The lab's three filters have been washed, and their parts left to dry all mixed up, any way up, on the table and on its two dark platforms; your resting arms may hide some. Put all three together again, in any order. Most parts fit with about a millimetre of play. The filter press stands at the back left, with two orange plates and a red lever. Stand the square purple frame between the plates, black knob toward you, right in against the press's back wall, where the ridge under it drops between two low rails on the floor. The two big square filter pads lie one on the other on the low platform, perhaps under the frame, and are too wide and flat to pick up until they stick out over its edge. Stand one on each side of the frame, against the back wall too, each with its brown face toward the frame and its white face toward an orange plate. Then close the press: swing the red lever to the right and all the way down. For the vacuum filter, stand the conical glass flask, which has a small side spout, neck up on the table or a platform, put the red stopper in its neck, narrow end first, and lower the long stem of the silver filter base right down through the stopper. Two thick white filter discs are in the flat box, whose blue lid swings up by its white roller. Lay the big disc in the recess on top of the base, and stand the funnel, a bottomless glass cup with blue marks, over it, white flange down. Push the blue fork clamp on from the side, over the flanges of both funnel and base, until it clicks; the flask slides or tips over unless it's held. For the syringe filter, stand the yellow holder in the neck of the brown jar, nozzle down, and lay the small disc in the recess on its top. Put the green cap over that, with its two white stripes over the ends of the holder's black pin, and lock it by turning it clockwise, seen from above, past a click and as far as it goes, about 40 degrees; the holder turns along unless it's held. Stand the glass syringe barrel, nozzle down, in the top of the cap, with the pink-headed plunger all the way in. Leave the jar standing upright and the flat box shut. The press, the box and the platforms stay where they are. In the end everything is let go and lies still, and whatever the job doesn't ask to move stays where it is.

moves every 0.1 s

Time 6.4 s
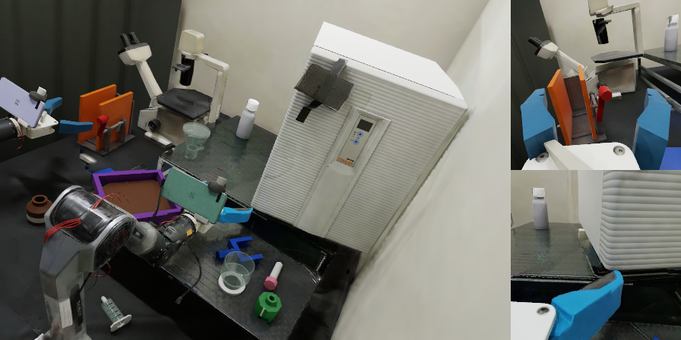C530 R527640452545506589589502455120 L404639509548499588587516453121

R495494501493499498500
R491487501485499497500
R477481498478494497473
R466476494475490498473
R450482486474484501460
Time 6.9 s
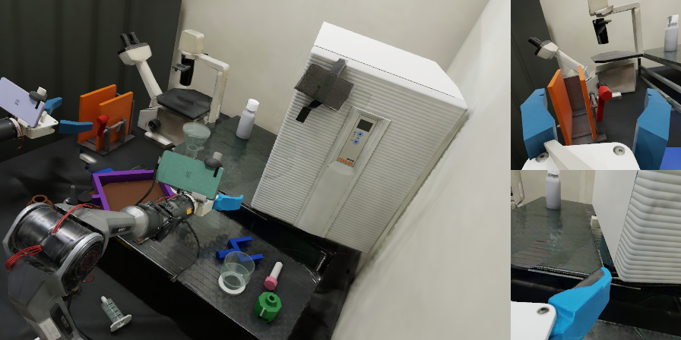C530 R518635451538528588592489463088 L404639509548499588587516453121

R439489481474480503460
R433496476477478505460
R432499473479476505473
R430500471482474506487
R430499470484474507500
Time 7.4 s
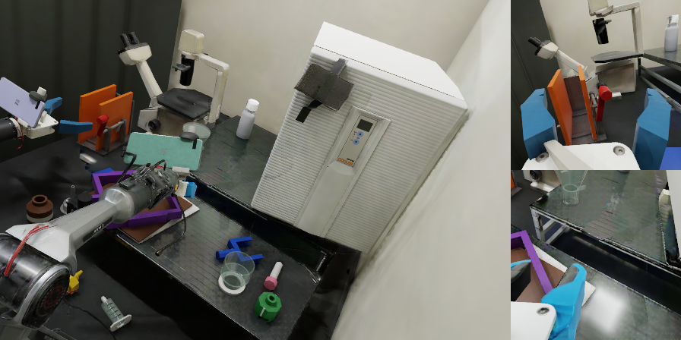C530 R491634442507557582600490498036 L404639509548499588587516453121

R433499466486473505500
R434499464488472504500
R436501461490471502500
R437501460492471501500
R446504464494474501500
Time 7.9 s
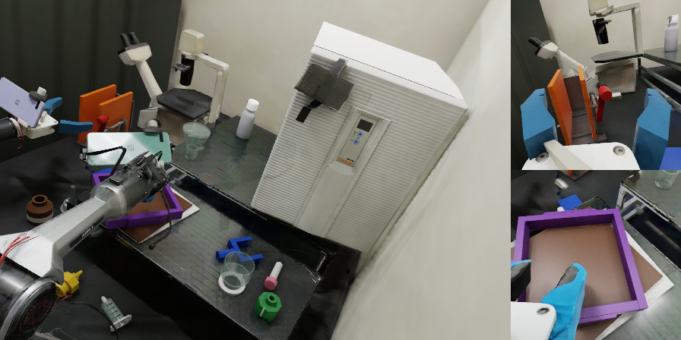C530 R466637427475570567593498537036 L404639509548499588587516453121

R454507470496477500500
R469513483498485500500
R482519493499492501500
R491515498499497501500
R497506501
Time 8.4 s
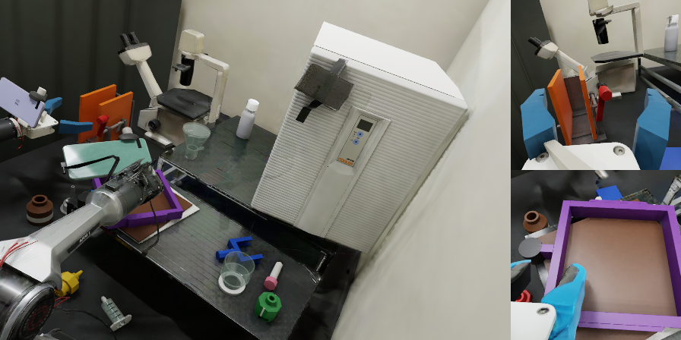C530 R456642421464572559586500552036 L404639509548499588587516453121

R499499502
R500499502
hold
hold
hold
hold
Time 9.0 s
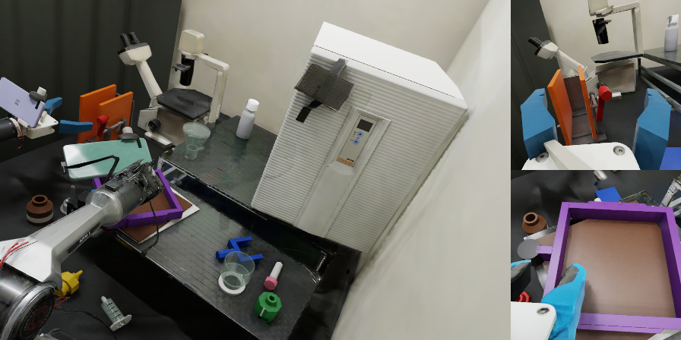C530 R456642421464571560586500551036 L404639509548499588587516453121

hold
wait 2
R498507502
R497513504
R497515505
R497514506
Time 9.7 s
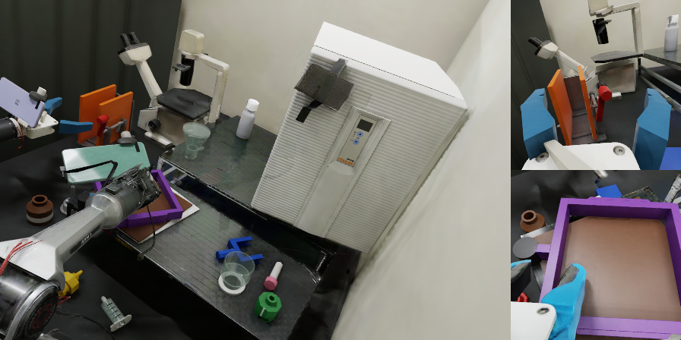C530 R455646422464571560586500551036 L404639509548499588587516453121

R498510505
R499508504
R499505502
R500502501
hold
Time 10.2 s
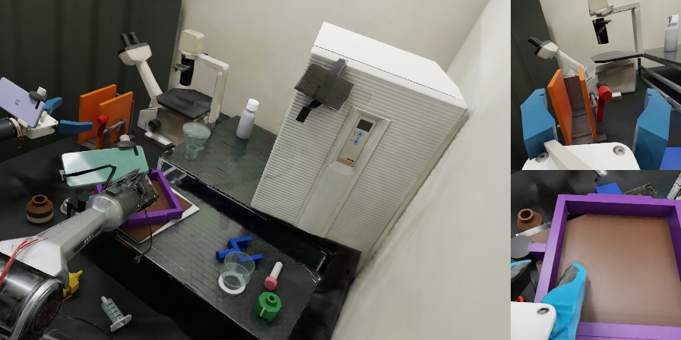C530 R455648423464571560586500551036 L404639509548499588587516453121

hold
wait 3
R500500500501500500464
R499500500501500500464
R499500500500500500479
R500500500500500500490
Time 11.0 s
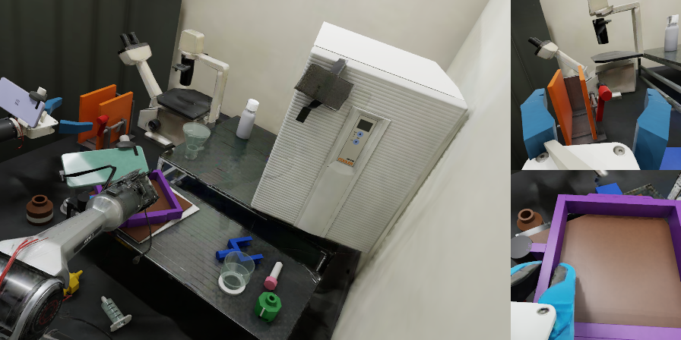C530 R455648423464571560586500552011 L404639509548499588587516453121

R500500500500500500490
R501500500500500500490
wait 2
R499491500 L507499495497502495500
R499483500 L515498489494505491500
R504470508503504501490 L529496478487510483500
R511460518507508502490 L540493468483513477500
R525452535514515503490 L551486458479516472485
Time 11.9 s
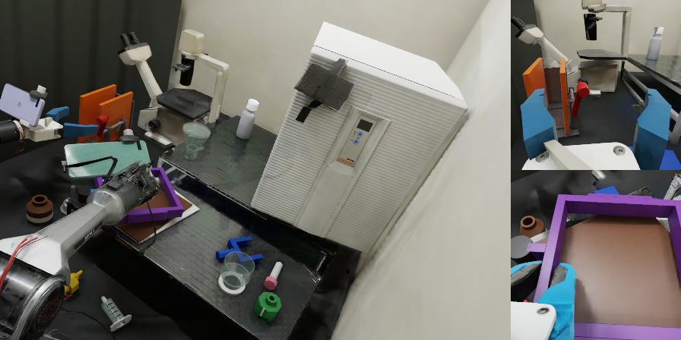C530 R455643425464570561588503548011 L413639503556502583583492444117

R536448547519521503490 L555481452477518469486
R547445553522525504490 L556478449476518469466
R551441554524526504490 L555473448476518469472
R548442545523524504490 L553469447477518471460
R545444537521521504490 L550466446478518472472
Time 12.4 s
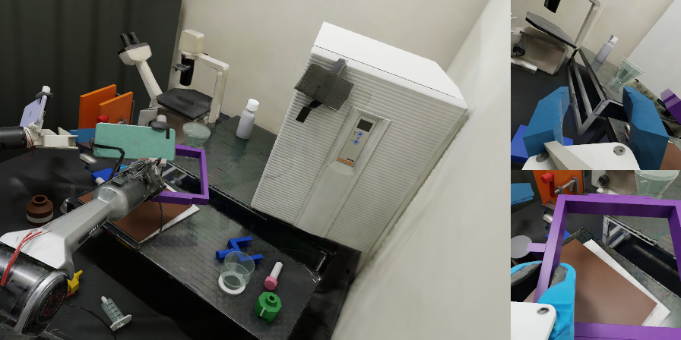C530 R469631441481554582598502521011 L435634482575502566555442440061

R537450527518517503490 L546464443479519475479
R532455521515514502490 L543462441479519476491
R523462514512510501490 L538460438479519478500
R516468509509507499490 L535459437479519479500
R512472506508504498490 L531461443481517482500
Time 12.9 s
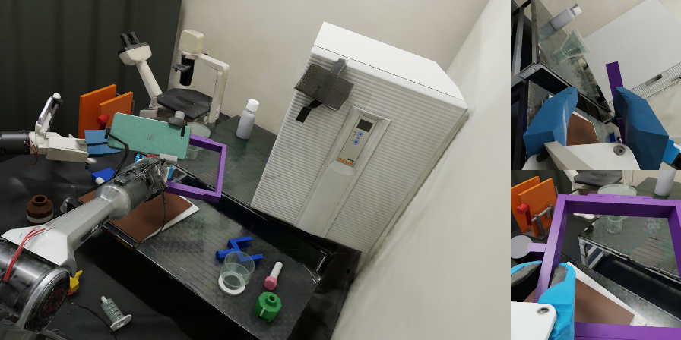C530 R476625447490545589599506508011 L452624459589495546520414454046

R510473505507503498490 L528463451484515484500
R509474505507503496490 L526471473490509489500
R510475505507503497490 L525477491495505493500
R509478504506502497490 L518485501498502496500
R506485502504501497490 L509492502498500498500
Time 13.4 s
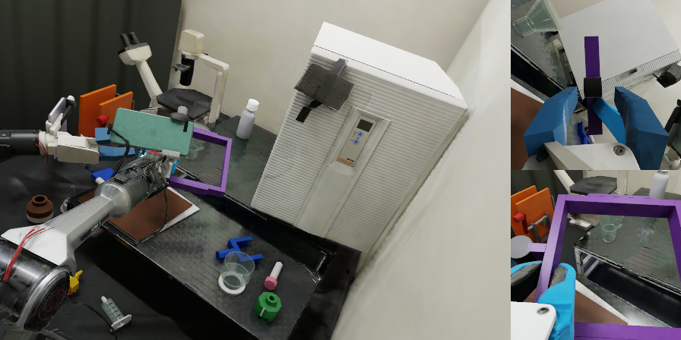C530 R478620448492542591600504506011 L462617450592490537506408461046

R502491500503501498490 L504494500
R500495499 L502494499
R499498499 L502493500
R499502499 L502493500
R498504499 L501494500
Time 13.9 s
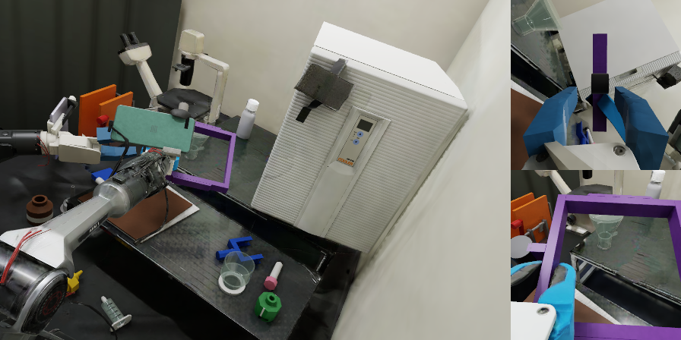C530 R480617449494539592600502505011 L463616450592490538506408462046

R498504499 L501497500
R499504499
R500503500
hold
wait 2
L507498503
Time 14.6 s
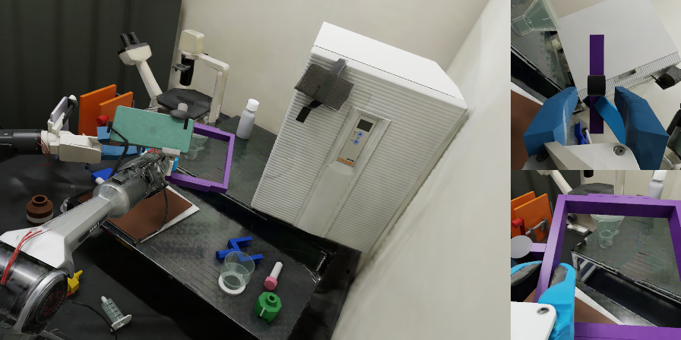C530 R479618449494539592600503505011 L463615450592490538505408462046

L515497506500501499500
L518496507
L517497506
L513497504
L510498502
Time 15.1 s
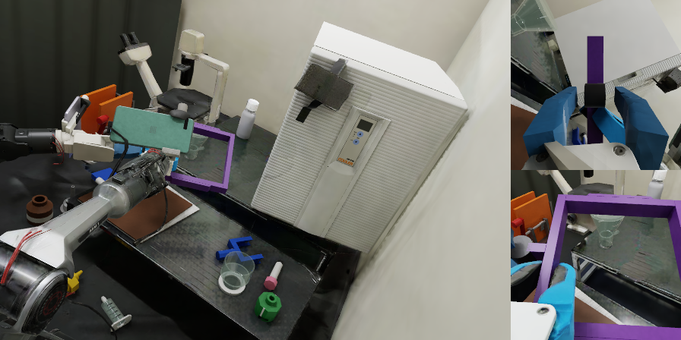C530 R479618449494539592600502506011 L470614453592489537504408462046

L505500500
L502501500
hold
hold
hold
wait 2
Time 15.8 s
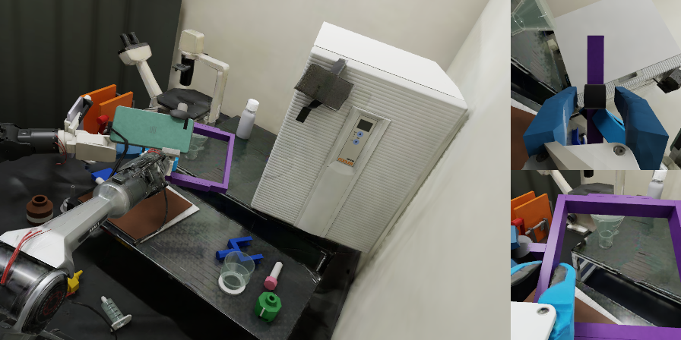C530 R479618449494539592600502506011 L470614454592489537504407463046

L500500499500500500460
L500500500501500500460
L500500500501500500470
L500500499501500500476
L500500500501500500476
L500499500501500500476
R500500500499500500515
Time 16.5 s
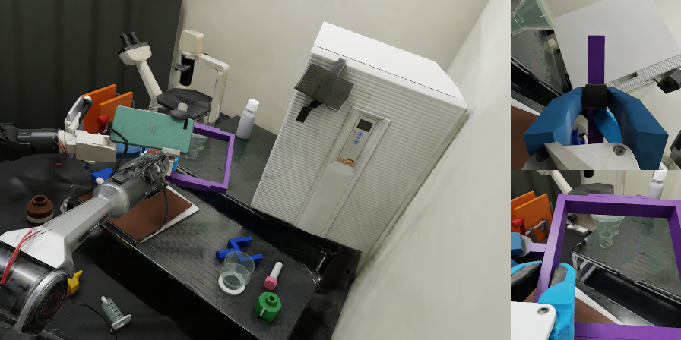C530 R479618449494539592600502506012 L470614454592489537504407463024

R499500500499500501515
R499501500500500501511
R498506498 L498488498500500496490
R497508498 L497476498501500493490
R497508498497499501500 L497473498501500492490
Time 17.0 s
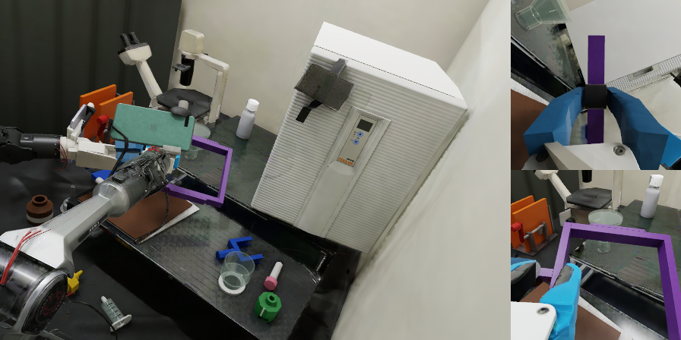C530 R480616449495538592600502505024 L471621454593496537511408463024

R497502492 L497476498501500493490
R498495486 L497481499501500495490
R499486480 L498486499500500496490
R501479478 L499493500
R501478478
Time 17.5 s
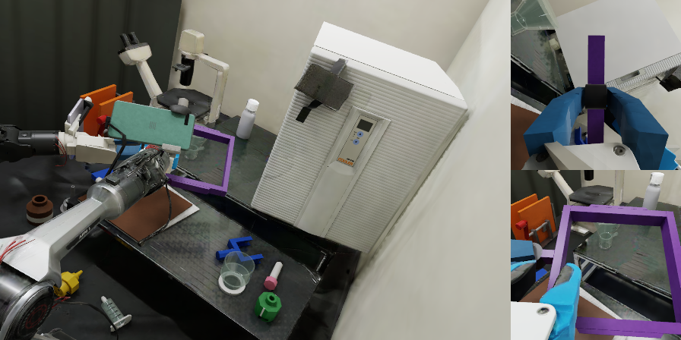C530 R479612443494539592600503506024 L471615453592490537505408462024

R501480479
R501483481 L496503498
R501484483 L491504496
R501487487 L484504499498499500490
R501489491 L479505503496497500490
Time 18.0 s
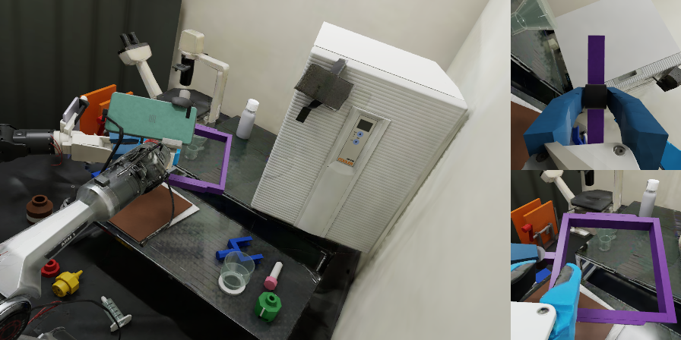C530 R480606437494539592600503506024 L468614452592489537504407463024

R501497500 L467503519490492497490
R500504507 L457502533484487494490
R501505507 L445504545478483491490
R503505506 L438507549474480490490
R504506504 L433512546472480488490
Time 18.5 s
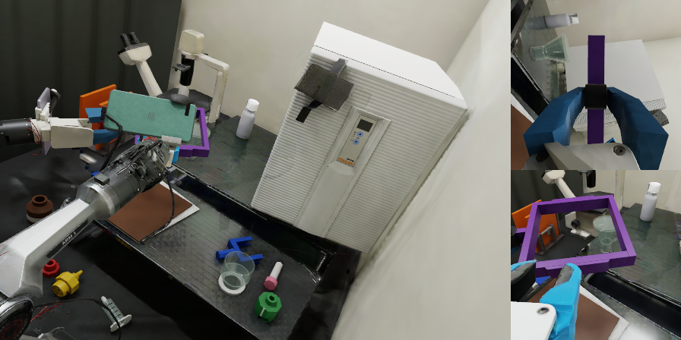C530 R479605437493539592600502506024 L448610465581488558495401486024

R503505503 L431516542471481487490
R503505503 L428520535471482485490
R503505503 L428521529471483483490
R503504502 L427523521471483480490
R502503501 L427525515471484478490
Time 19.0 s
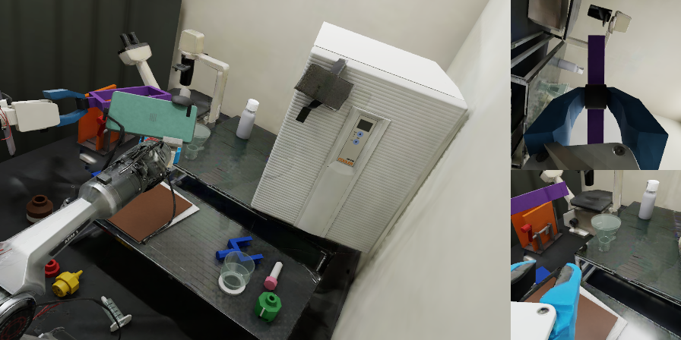C530 R480606438494539592600502506024 L417612478558495581465408519024

L427530509470485475490
L430536504470486473490
L437546501469488471490
L445555500468489469490
L457567501466490468490
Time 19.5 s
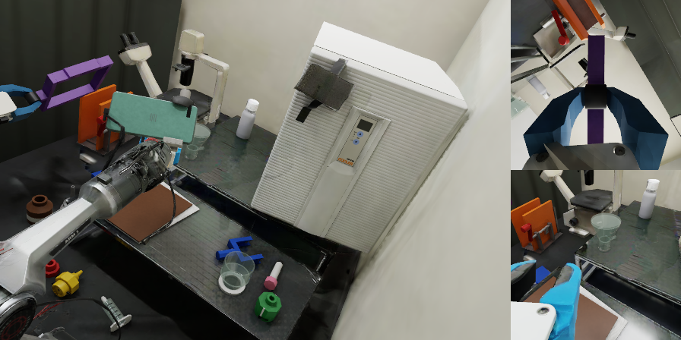C530 R480606438494540592600502506024 L384623481535507593422448534024

L466574501466491468490
L476581500466491469490
L482584497467491471490
L506577497476496482490
L529573497485502493490
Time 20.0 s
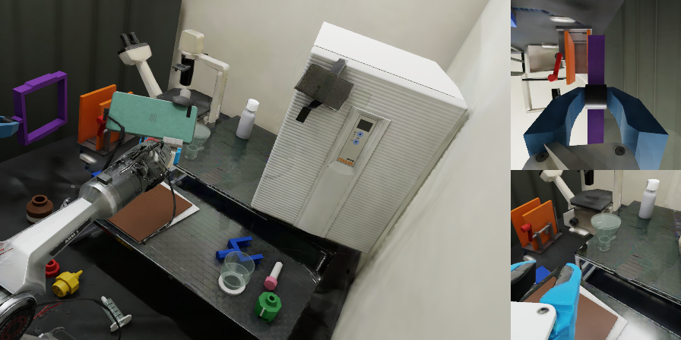C530 R480606438494540592600502506024 L371649483524530592403500525024

L537554504492505500490
L535535510496506504490
L526520513499505505490
L520512513500504505490
L515508508501504505490
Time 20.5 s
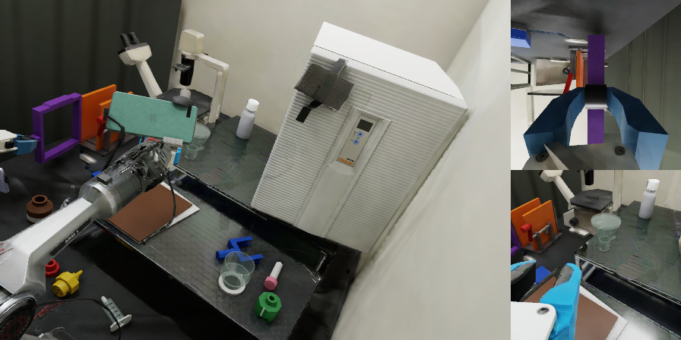C530 R480606438494540592600502506024 L380660487526534590404504526024

L511508503500504505490
L508509500500504505490
L507509499499504506490
L507509498499504506490
L506510498499504506490
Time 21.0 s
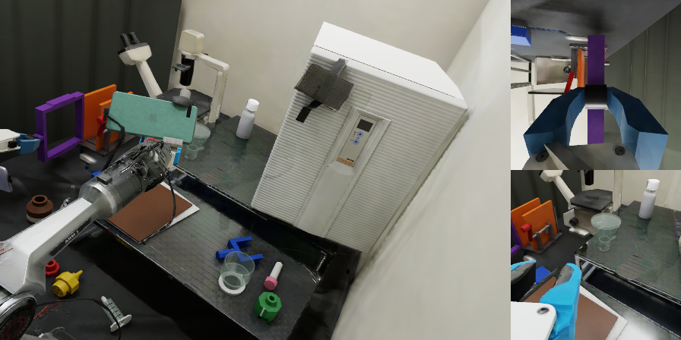C530 R480606438494540592600502506024 L381660488526534590404503527024

L505509498499504505490
L504507498499503504490
L502506498499502502490
L500505499
L499503499
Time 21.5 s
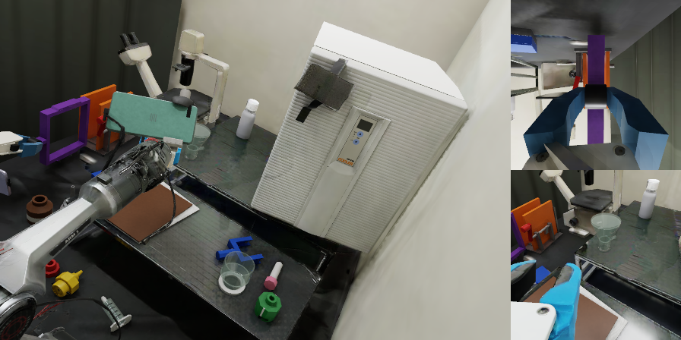C530 R480606438494540592600502506024 L383661487529535589405499531024

L498502499
L498502499
L498502499
hold
hold
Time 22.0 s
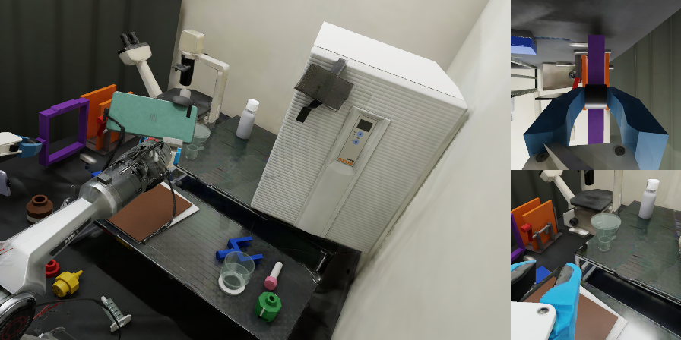C530 R480606438494540592600502506024 L383662487528536589405499531024

hold
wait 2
L502497507
L504495513501500499490
L507493521502501499490
L510491526502501498490
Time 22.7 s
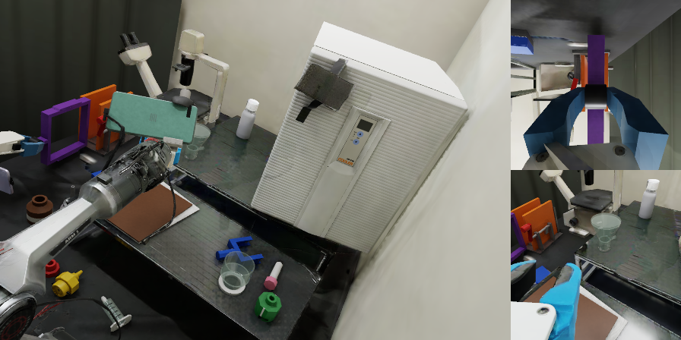C530 R480606438494540592600502506024 L383662491528536589405499531024

L513491531
L514492535
L514493538
L513493538
L513493538
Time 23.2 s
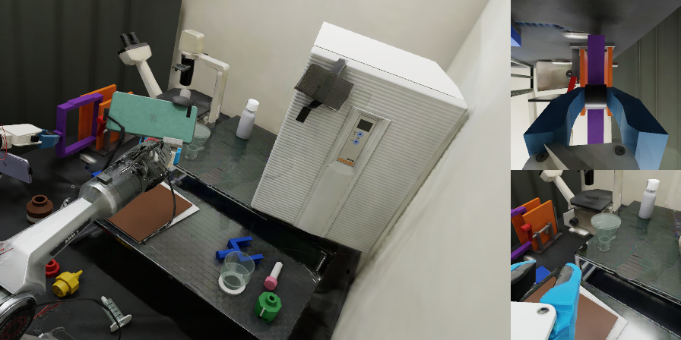C530 R480606438494540592600502506024 L389662504529536589405500531024

L512493538
L512493539
L512493539
L512492539503500499490
L512492539
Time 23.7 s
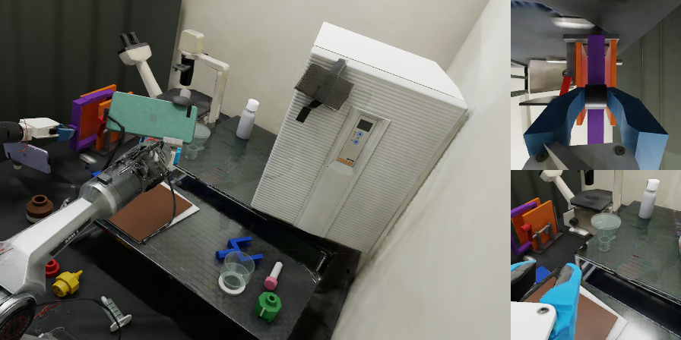C530 R480606438494540592600502506024 L394663519530536589405500532024

L511493535
L510493532
L508495527
L507497524
L506497519
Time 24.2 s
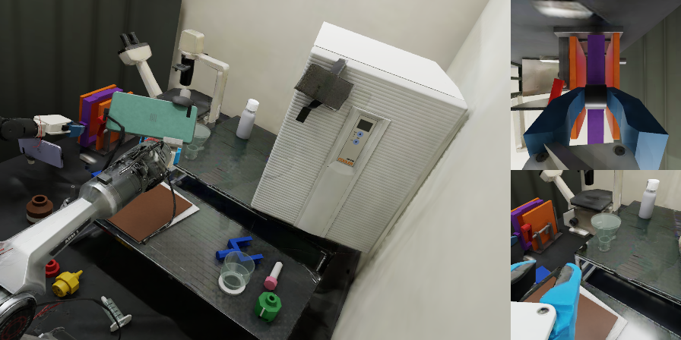C530 R480606438494540592600502506024 L397664531529536589405499532024

L505495516
L503496513
L502497512
L502500508
L501502505
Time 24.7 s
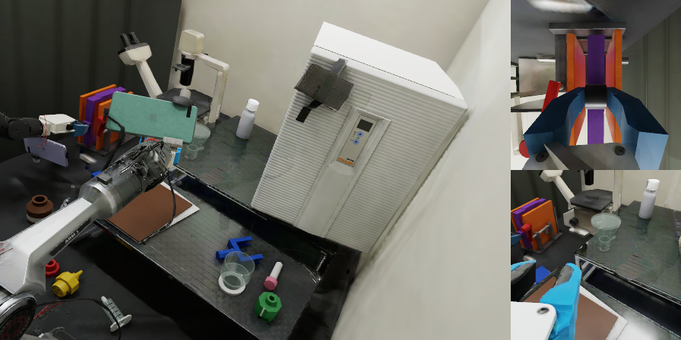C530 R480606438494540592600502506024 L398665534530535589405499532024

L500501503
L500503502
L499505502
L499505501
L499504501
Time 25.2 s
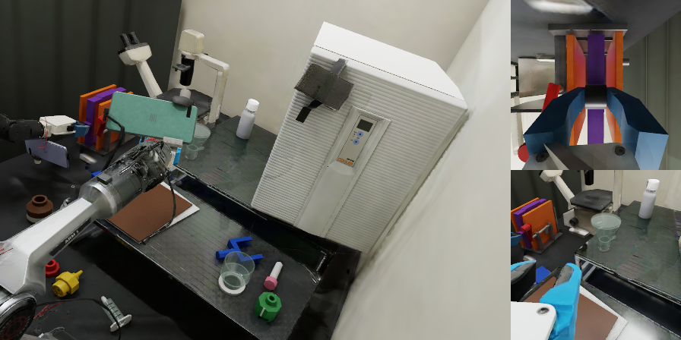C530 R480606438494540592600502506024 L398666535530534589405499532024

L499503500
L499503500
L499503500
L499503500
L499503500
L499503500
L499503500
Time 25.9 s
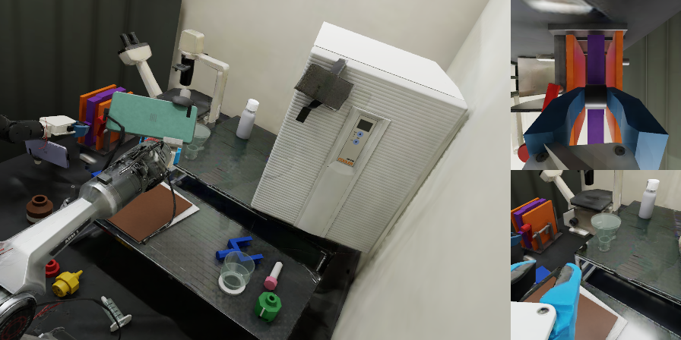C530 R480606438494540592600502506024 L398666535530533590405500532024

L499502500
L500502500
L500502500
L500502500
L500502500
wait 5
L499501498
L499500497
L499500497
L499501497
L500501497499500500516
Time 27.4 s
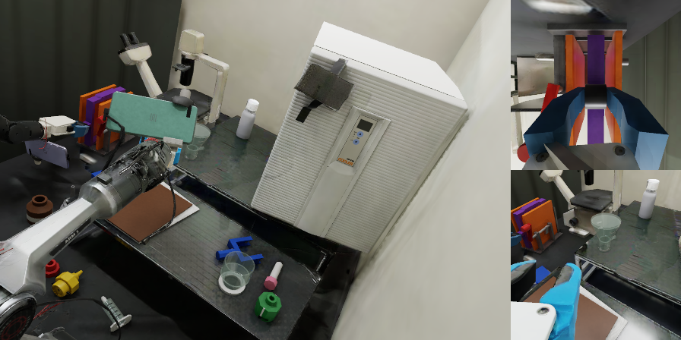C530 R480606438494540592600502506024 L398666535529533590405500531025

L500500497499500500516
L500501497499500500512
L501503496
L501503496
L502504497
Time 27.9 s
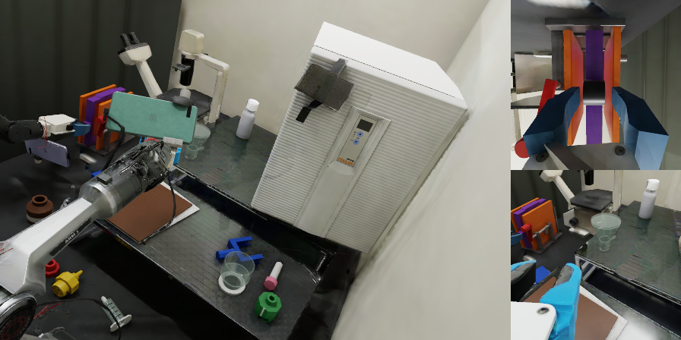C530 R480606438494540592600502506024 L398665535529531590405500530039

L502505497
L501505497
R502509501497500502500 L498501491
R505518502493501503500 L495497485
R511535502485503506500 L494491474502502504500
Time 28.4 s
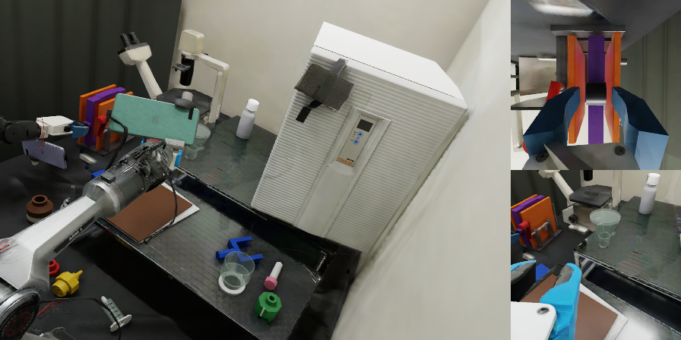C530 R481610439494543590600505505024 L397665531529533590405500531039

R515548500479505509500 L494486465504505507500
R521557498471508513540 L504481458511513517500
R524562497466511516540 L513477455518519525500
R523557493465513517525 L523477448523525530500
R521551489466514517506 L527478442525527531500
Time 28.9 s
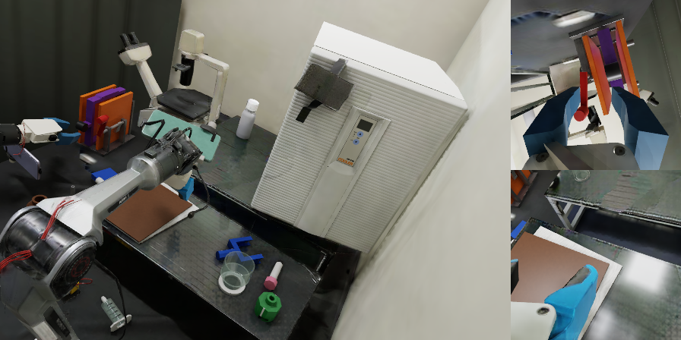C530 R490634440492575565597521487064 L399659512540529587418468548039

R513539489478510511500 L527482437525527527500
R507531491488506506500 L527486433524527523500
R502517494496502502500 L528489431524527521500
R501508496 L529490431524527520500
R502502498 L529492431526527520500
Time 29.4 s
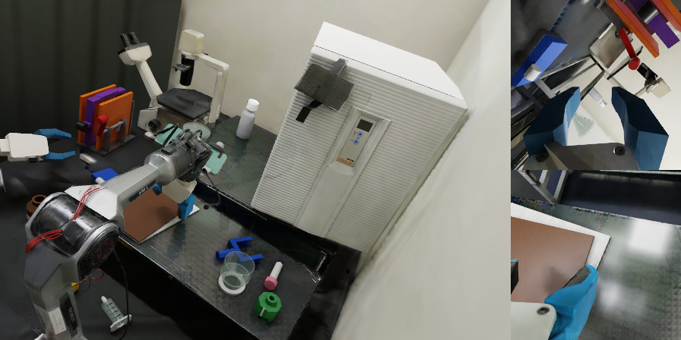C530 R492644438490584554594526477064 L409654485564520574457429556039

R502499499 L529495429527528520500
R502499499 L527498429527528520500
L525501430527527520500
L519504441523523516500
L515505451519519513500
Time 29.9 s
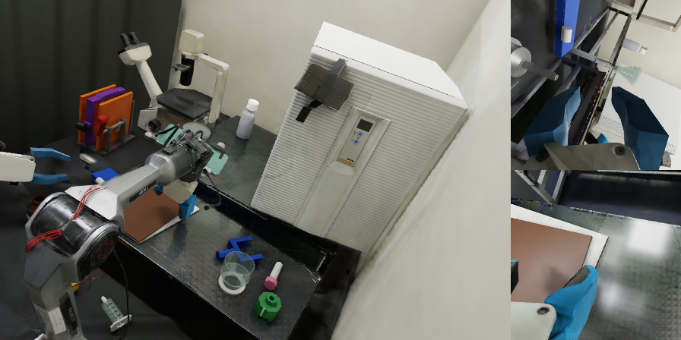C530 R492644437491584554594526476064 L418654458582518554497406535039

L511504463514515509500
L508504471512512507500
L506502482507508503500
L503500490503504501500
L502499496
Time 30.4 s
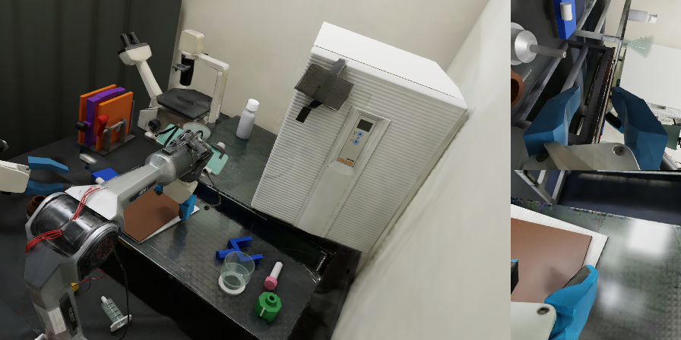C530 R493644437491584554594526476064 L421655450587518545509403522039

L501499498
hold
hold
R499507498
R498514497
R499516498
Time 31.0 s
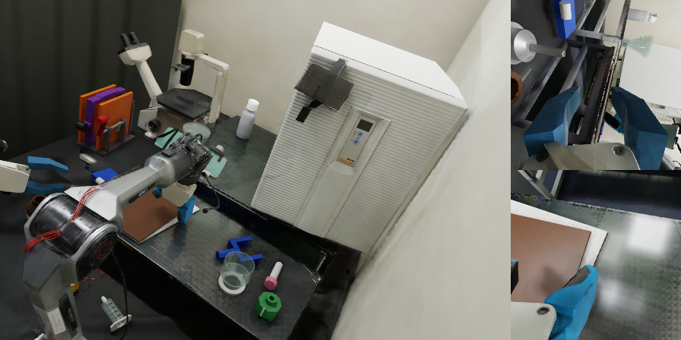C530 R492647436490584553594526477064 L421655449587518545509403522039

R500513500
R499508502
R499505503
R496503504
R492504504
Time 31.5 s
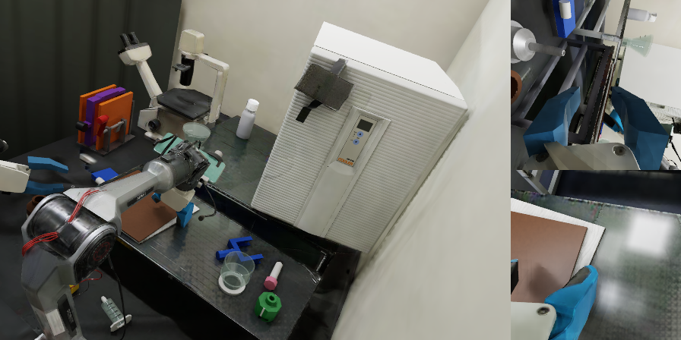C530 R492649437491584554594526477064 L421655449588518545508403522039

R489503504
R487504503
R484504503
R481504503
R478504504
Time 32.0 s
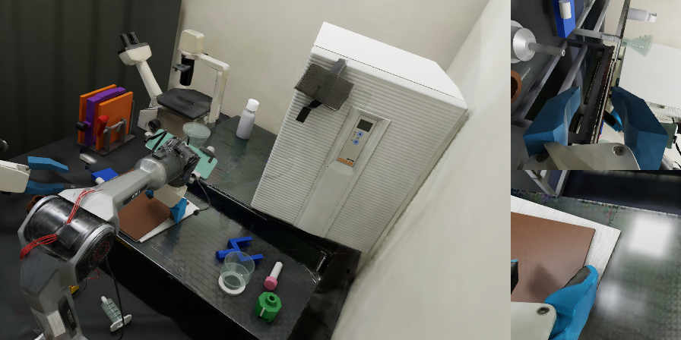C530 R487649439491583555594525477064 L421655449588518545508403522039

R476504504
R477504504
R477504504
R477504504
R477504504
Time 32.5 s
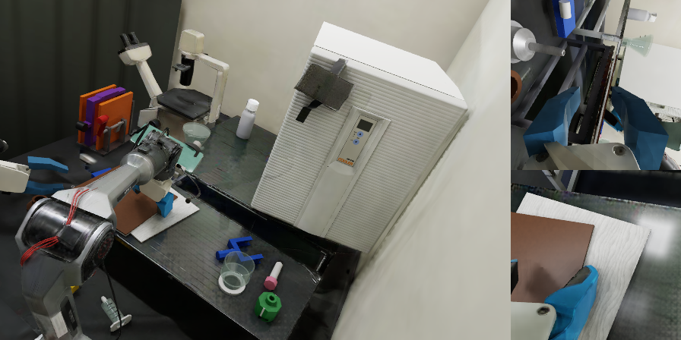C530 R478649441491583555594525477064 L421655449588518545508403522039

R477504504
R477504504
R484504503
R491504502
R500503500
